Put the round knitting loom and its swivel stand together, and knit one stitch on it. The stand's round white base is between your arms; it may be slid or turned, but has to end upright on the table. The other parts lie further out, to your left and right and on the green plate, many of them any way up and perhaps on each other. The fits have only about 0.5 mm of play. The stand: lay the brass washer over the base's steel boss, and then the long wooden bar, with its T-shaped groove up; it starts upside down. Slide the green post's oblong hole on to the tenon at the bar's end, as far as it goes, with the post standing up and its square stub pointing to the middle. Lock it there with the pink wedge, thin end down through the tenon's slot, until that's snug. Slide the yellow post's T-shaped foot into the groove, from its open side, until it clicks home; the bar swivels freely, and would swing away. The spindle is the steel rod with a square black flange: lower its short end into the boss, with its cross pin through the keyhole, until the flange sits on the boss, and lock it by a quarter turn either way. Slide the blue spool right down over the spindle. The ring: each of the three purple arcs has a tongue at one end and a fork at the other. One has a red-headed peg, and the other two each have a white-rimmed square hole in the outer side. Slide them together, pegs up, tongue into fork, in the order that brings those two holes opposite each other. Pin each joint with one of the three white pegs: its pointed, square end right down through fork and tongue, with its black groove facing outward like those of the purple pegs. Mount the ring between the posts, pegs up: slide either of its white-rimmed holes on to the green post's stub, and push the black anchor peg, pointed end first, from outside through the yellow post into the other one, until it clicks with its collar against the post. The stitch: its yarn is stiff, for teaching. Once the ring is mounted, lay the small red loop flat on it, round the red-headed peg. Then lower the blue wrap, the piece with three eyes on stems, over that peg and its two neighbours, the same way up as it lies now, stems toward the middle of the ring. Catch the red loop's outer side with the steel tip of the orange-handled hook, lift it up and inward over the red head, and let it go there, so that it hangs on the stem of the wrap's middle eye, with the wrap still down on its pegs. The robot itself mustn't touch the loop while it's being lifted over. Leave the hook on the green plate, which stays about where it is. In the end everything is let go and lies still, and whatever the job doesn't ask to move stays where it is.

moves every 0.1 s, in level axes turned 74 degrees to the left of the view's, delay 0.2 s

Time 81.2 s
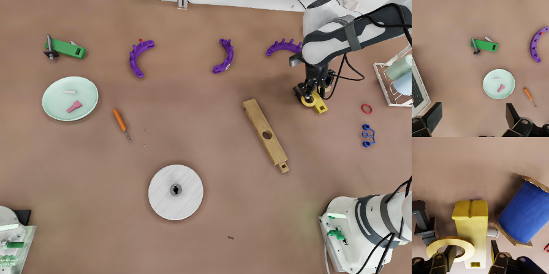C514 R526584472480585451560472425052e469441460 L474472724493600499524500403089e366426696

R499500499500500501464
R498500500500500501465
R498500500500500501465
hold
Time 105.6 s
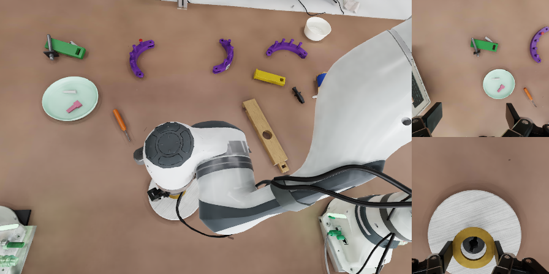C514 R399573576501600501575500434062e429436485 L474472724493600499524500403088e366426696

R498508500
R498508500
R498508500
R498507501
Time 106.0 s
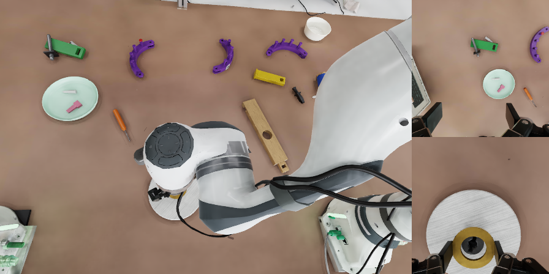C514 R399574576501600501575500434062e429436486 L474472724493600499524500403088e366426696

R498507501
R498507502
R498508502
R497508502
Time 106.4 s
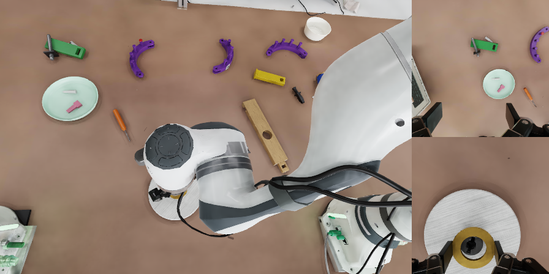C514 R399575576501600500576499434062e429436486 L474472724493600499524500403088e366426696

R497507503
R496507503
R497506504
R497505504
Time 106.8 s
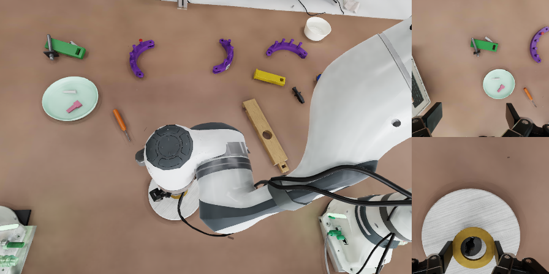C514 R399576575502600500576498435062e429437487 L474472724493600499524500403088e366426696

R497505504
R496504504
R497504503
R498503502
R498503501
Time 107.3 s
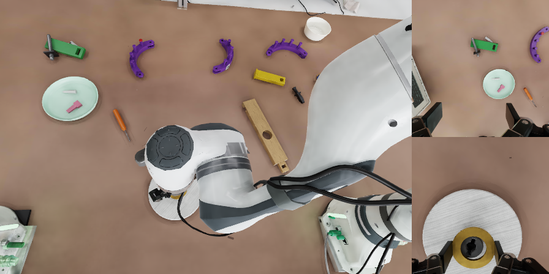C514 R399576576501600501576500435062e429437487 L474472724493600499524500403088e366426696

R499502500
hold
hold
hold
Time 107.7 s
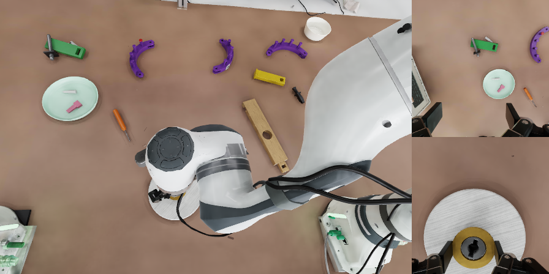C514 R398577576501600501575500434062e430438488 L474472724493600499524500403088e366426696

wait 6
R500502499
R500505499
R500508499
R500511499
R500511499
R500513500
R500514500
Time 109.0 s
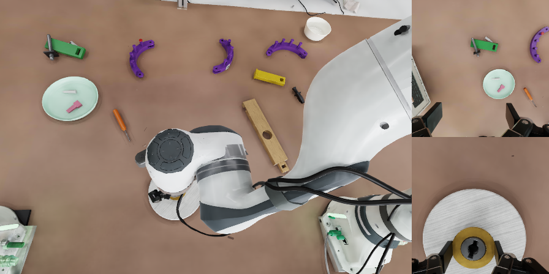C514 R398578576501600501575500434062e429438488 L474472724493600499524500403088e366426696

R500513500
R500511500
R500508500
R500506500
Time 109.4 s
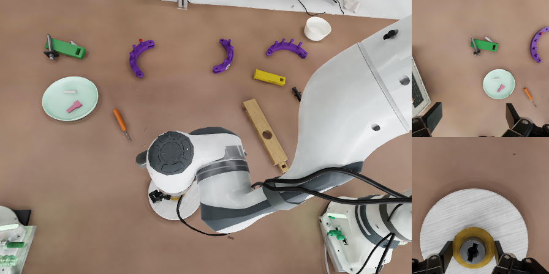C514 R398580576501600502575500434062e430439489 L474472724493600499524500403088e366426696

R500505500
R500505500
R500504500
R500503500
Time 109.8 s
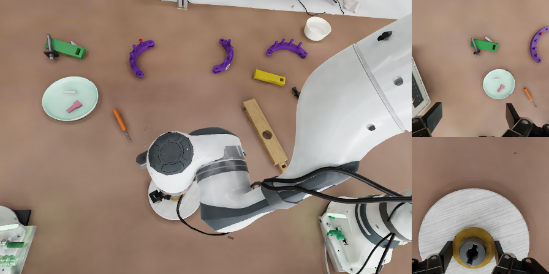C514 R398581576501600501575500434062e430439490 L474472724493600499524500403088e366426696

hold
hold
hold
hold
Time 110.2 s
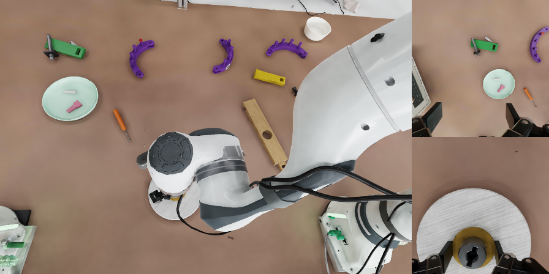C514 R398582576501600501575500434062e430440490 L474472724493600499524500403088e366426696

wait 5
R500499499500500499518
R500499499500500499518
R500499499500500500518
R501498500500500500514
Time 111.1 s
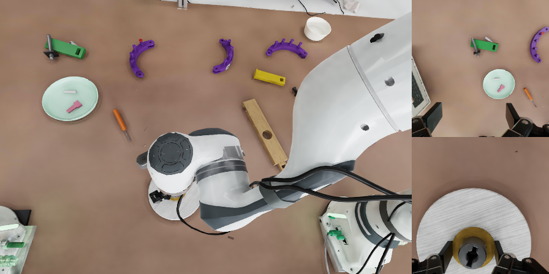C514 R398582576501600501575500434063e430440490 L474472724493600499524500403088e366426696

R501498500
R501498499
R501499499
R501499499
R501499499
R501499499
hold
R501484499
R501469498
R516460504
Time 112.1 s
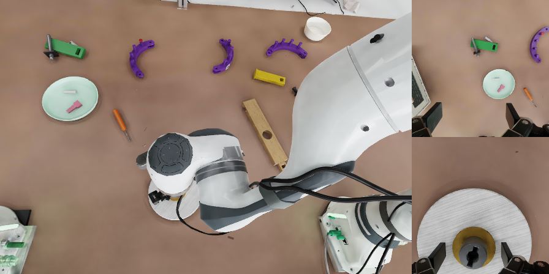C514 R398582576501600502575500434079e430440490 L474472724493600499524500403088e366426696

R531457508
R553463512498501501500
R568471516498501502500
R576480513498502503490
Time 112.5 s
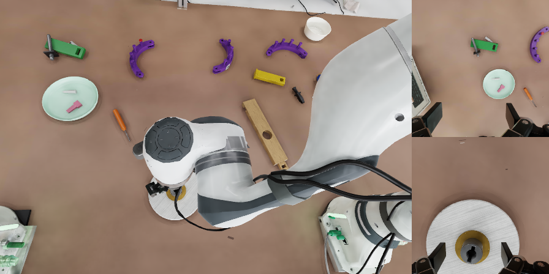C514 R404572579503600503574500433079e430436485 L474472724493600499524500403088e366426696

R578485510498502504490
R578488500498503504490
R576490493498503504500
R572492479498503503500
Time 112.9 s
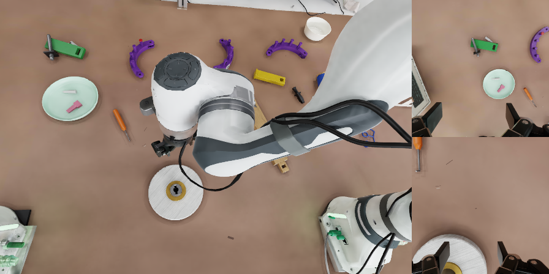C514 R429564583503600503572499431069e436434481 L474472724493600499524500403088e366426696

R570492469498503503500
R562495454498503503500
R556497440498503503500
R545502427499503503500
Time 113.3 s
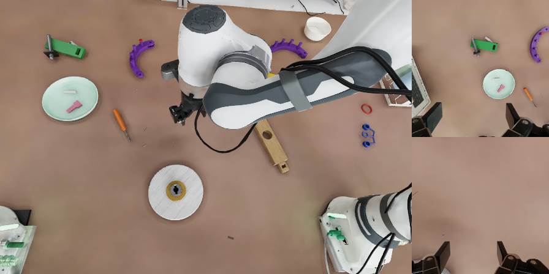C514 R455562579502600502569499428069e441433477 L474472724493600499524500403088e366426696

R537504419500503502500
R526507414501503501500
R519509410501503500500
R510511409
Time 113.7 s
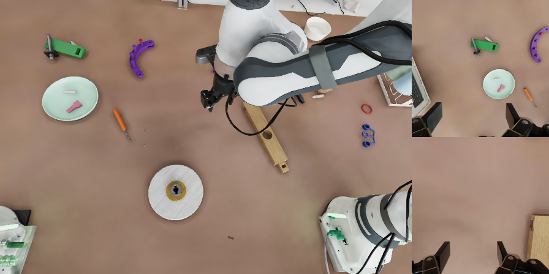C514 R471563560500600499566500425069e442429468 L474472724493600499524500403088e366426696

R505512409501502500500
R500513415
R498513422
R496518448
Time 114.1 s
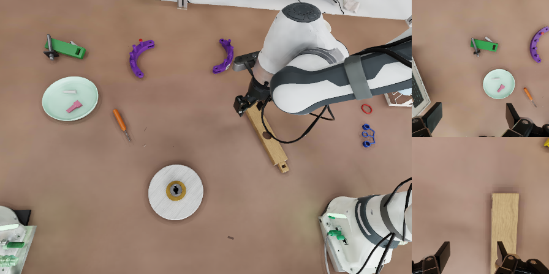C514 R477567535499600499563500422069e435423458 L474472724493600499524500403088e366426696

R496523471
R496518489
R497513497
R500508500
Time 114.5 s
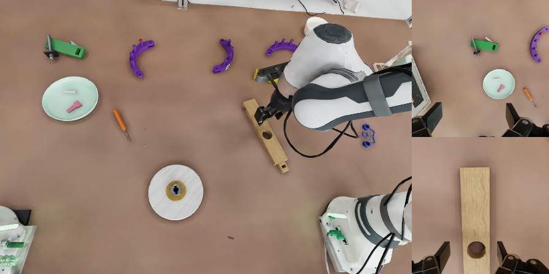C514 R476572519500600499562499422069e430421454 L474472724493600499524500403088e366426696

R500507500
R500507500
R500507500
R500506500
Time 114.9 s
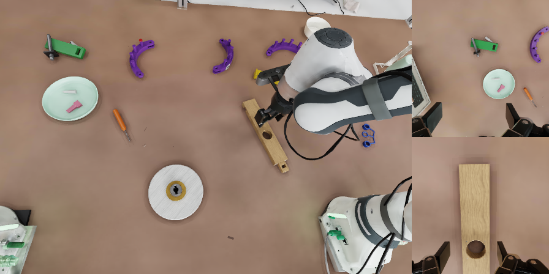C514 R476573519500600499562500422069e430421454 L474472724493600499524500403088e366426696

R500505499
R501503499
hold
hold
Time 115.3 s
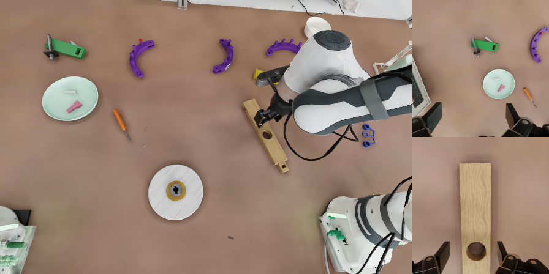C514 R476574519499600500563500422069e431422455 L474472724493600499524500403088e366426696

hold
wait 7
R500508500
R500516499
R499518499
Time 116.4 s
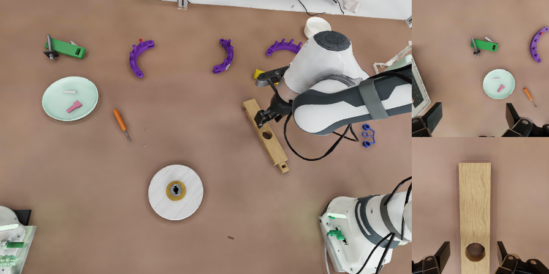C514 R476575519499600500563500423069e432422455 L474472724493600499524500403088e366426696

R498523498500503501500
R498523498500504501500
R499522498500504501500
R498520499500503501500
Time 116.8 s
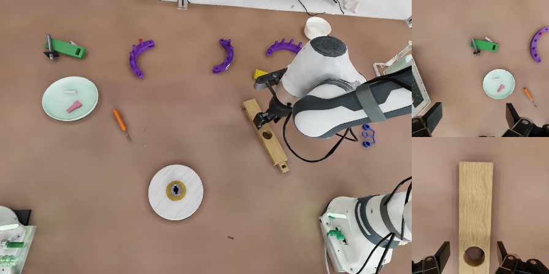C514 R476578519501600500565500424069e435423456 L474472724493600499524500403088e366426696

R498517500500503501500
R498516501500503501500
R498513501500503501500
R498513502500503501500
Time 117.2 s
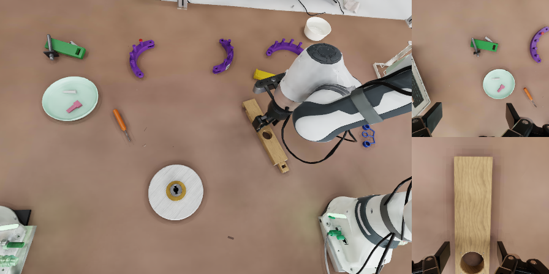C514 R476583518500600500565500424069e440425458 L474472724493600499524500403088e366426696

R499513502499503501500
R499511502499503501500
R499508503499503501500
R500506504
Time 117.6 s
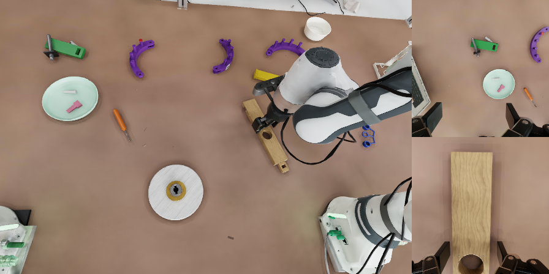C514 R476585517500600500564500424069e442426459 L474472724493600499524500403088e366426696

R500505504
R500504504
R500505504
R500504503
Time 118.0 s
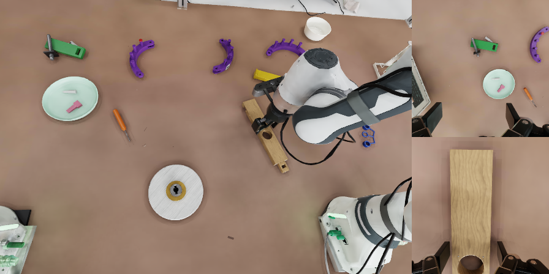C514 R476586517500600500564500423069e443426460 L474472724493600499524500403088e366426696

R500504502
R500502501
hold
hold
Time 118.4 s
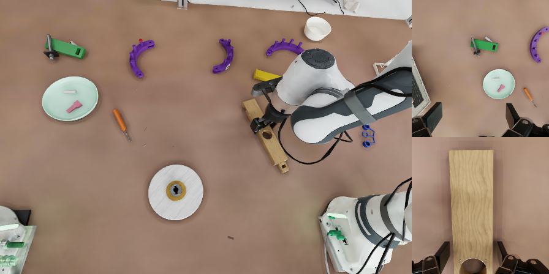C514 R476587518499600500563500422069e444427461 L474472724493600499524500403088e366426696

hold
hold
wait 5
R500499499500500499460
R500499499500500499460
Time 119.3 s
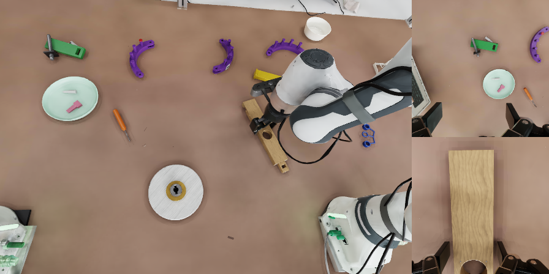C514 R476588518499600500562500422069e445427461 L474472724493600499524500403088e366426696

R500499499500500499460
R500499499500500500460
R500499499501500500460
R500499499501500500460
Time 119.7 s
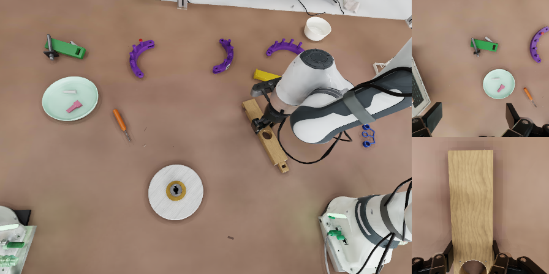C514 R476588518499600499562500422053e445427461 L474472724493600499524500403088e366426696

hold
hold
hold
hold
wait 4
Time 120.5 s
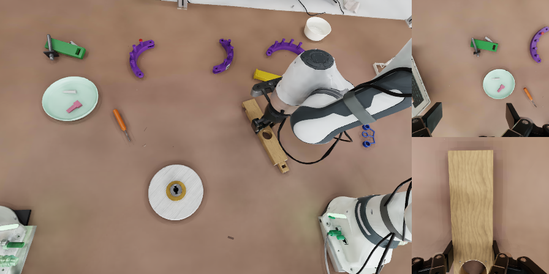C514 R476588518499600500562500422053e445427461 L474472724493600499524500403088e366426696

hold
hold
hold
hold
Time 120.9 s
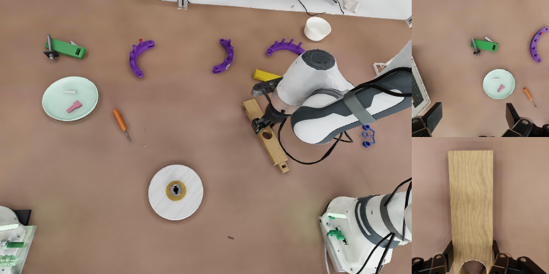C514 R476587518499600501562501422053e445427461 L474472724493600499524500403088e366426696

R500484500
R499470500
R506453514502500501490 L500506486495500498483
R513441528504501503490 L501513471490499497483
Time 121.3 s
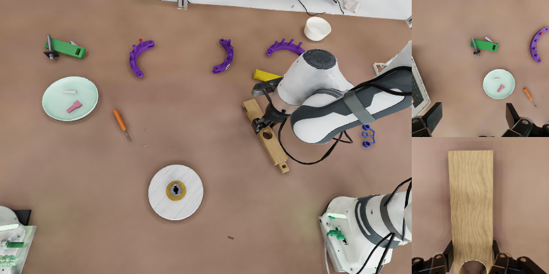C514 R475587518498600501562502422053e443426460 L474472724493600499524500403088e366426696

R520434545507502505490 L501522448480498494484
R524432559510503508490 L499528432472497492500
R526436570514503511490 L494531420465495489500
R526441576517504514490 L489532416462495488500
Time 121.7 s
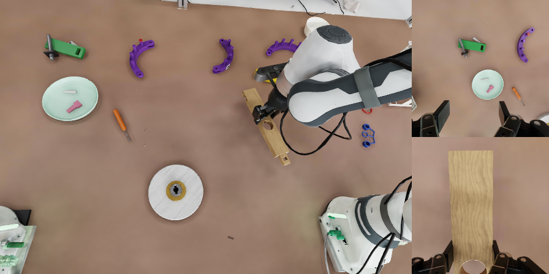C514 R477574523496600506561507421053e434423456 L476474717495599490523492403072e366426696

R526448580520505517490 L486532416460495486500
R526452583522505519490 L484533416460495486500
R526458589526506521490 L485535417460494486500
R526462593529506523490 L486537417461494486500
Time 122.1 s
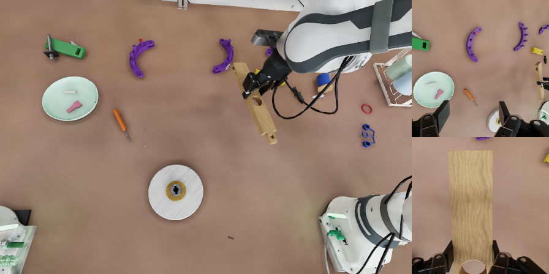C514 R485553544486596526554529421053e432422454 L479484688508585447523447418072e358423694

R525467594533507524490 L488540417463494486500
R524469594536507525490 L490542417465494487500
R521472589538507525490 L493544420468494488500
R519472585539507524490 L496546423470494489500
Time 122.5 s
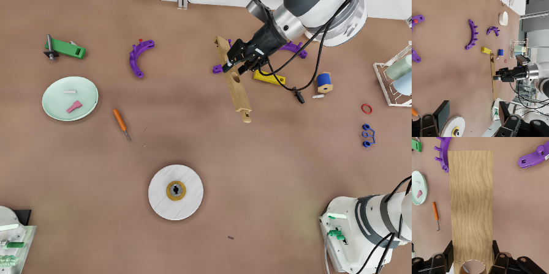C514 R490541567472579554541561432053e442425457 L478494662521552417515415450072e353421692

R514472577540507523490 L502551427473495490500
R510471571541508523490 L506556429475495492500
R505470560538507521490 L509556436479497493500
R503469550536506519490 L510553443482498494500
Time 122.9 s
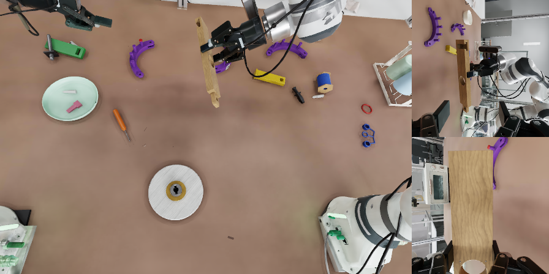C514 R492534588465547581522588459053e457432460 L476506637529520406506402481072e359423691

R502469538530505515490 L512537454488498496500
R502468529526505513490 L516520463493498498500
R505474520518503510490 L515505477496499499500
R507479515512501507490 L511497488
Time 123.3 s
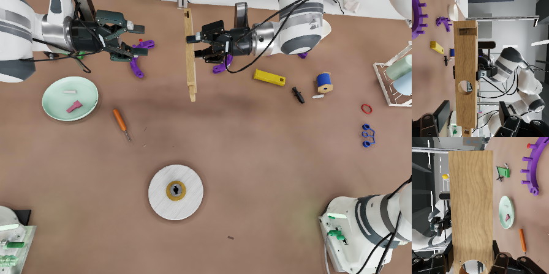C514 R489528599467514593507599488053e468440460 L477522619531503405501400497072e375430690

R509484511508500506490 L507497496
R510485511506500506490 L505500499
R509486511506500506490 L503502499
R509487510506500506490 L502503499
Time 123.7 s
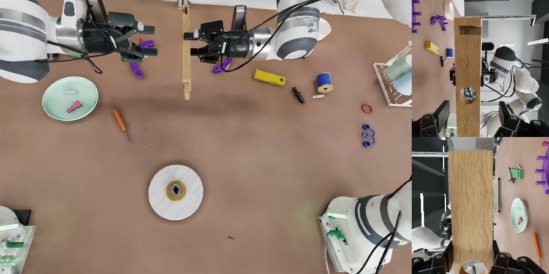C514 R488526601468506595504600495053e471443460 L480521615531500405500400499072e379432690

R508490509505500505490 L502503499
R507495507503500505490 L501503499
R504499504501500504490 L500503499
L500503499
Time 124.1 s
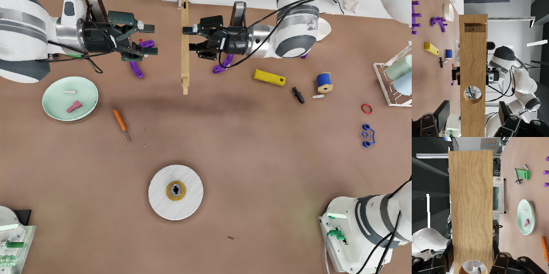C514 R490523603468501595502600500053e472444460 L480521615532500405500400500072e379432690

R498500500
R497499499
R497499498
R497499498
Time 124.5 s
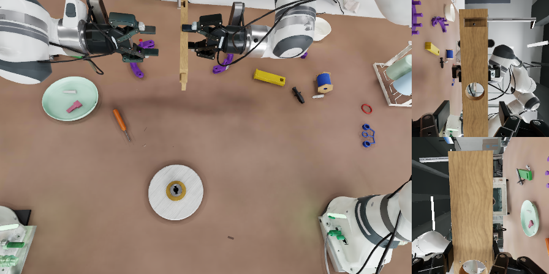C514 R491523604468498595498600501053e474446460 L480522615532500405501400500072e379432689

R498500497
R498500497
R498500497
R498500497
R498501497
R498501497
R498503497
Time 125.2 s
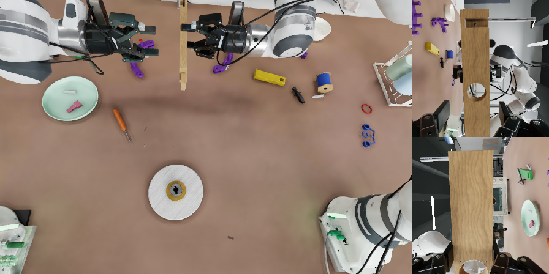C514 R491522604468498595498600501053e474446460 L480522615532500405500400500072e379432689

R497504497
R498504497
R499503498
hold
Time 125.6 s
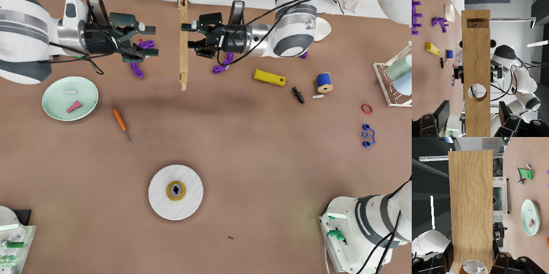C514 R491522604468499595499600501053e474445460 L480522615532500405500400500072e379432689

hold
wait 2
L502500490
L505501479501500500500
L507502470
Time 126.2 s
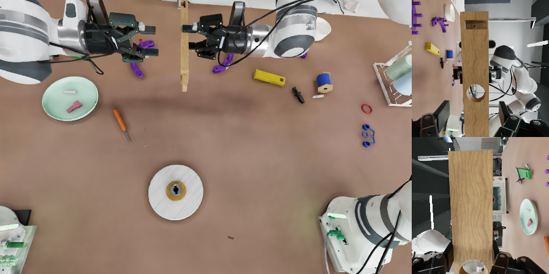C514 R490522603468499595499600500053e473445460 L480522615532500405500400500072e379432689

L509502466501502501500
L509502472
L510502477
L511502482
